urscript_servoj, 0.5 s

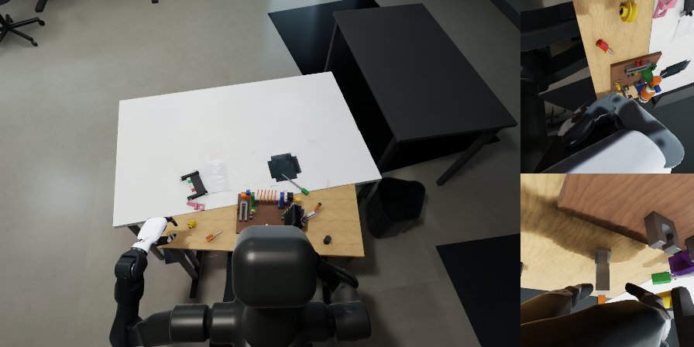R joints -28 -14 47 -17 -125 -1 72, 449 -156 52, 37 -62 -69, 86 50 1, 36, tips -22 103 165, -24 158 181, -27 98 112, -47 103 114, -64 103 107. L joints 0 49 33 -39 17 16 -55, 328 337 195, 16 -72 -68, 96 -5 28, 27, tips 47 109 158, 49 160 162, 42 111 103, 62 113 95, 77 117 89. Camera -90 27 1272, 52 -1 -85, -1 -100 0
servoj([-0.4850, -0.2413, 0.8228, -0.2900, -2.1764, -0.0151, 1.2525]) # right
rq_move(127) # right
set_thumb([-0.022, 0.103, 0.165]) # right
set_index([-0.024, 0.158, 0.181]) # right
set_middle([-0.027, 0.098, 0.112]) # right
set_ring([-0.047, 0.103, 0.114]) # right
set_little([-0.064, 0.103, 0.107]) # right
servoj([-0.0068, 0.8530, 0.5725, -0.6777, 0.2912, 0.2847, -0.9651]) # left
rq_move(161) # left
set_thumb([0.047, 0.109, 0.158]) # left
set_index([0.049, 0.160, 0.162]) # left
set_middle([0.042, 0.111, 0.103]) # left
set_ring([0.062, 0.113, 0.095]) # left
set_little([0.077, 0.117, 0.089]) # left

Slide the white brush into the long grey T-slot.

servoj([-0.4480, -0.1780, 0.7539, -0.2646, -2.2174, -0.0641, 1.2363]) # right
rq_move(139) # right
rq_move(149) # left
set_thumb([0.047, 0.110, 0.158]) # left
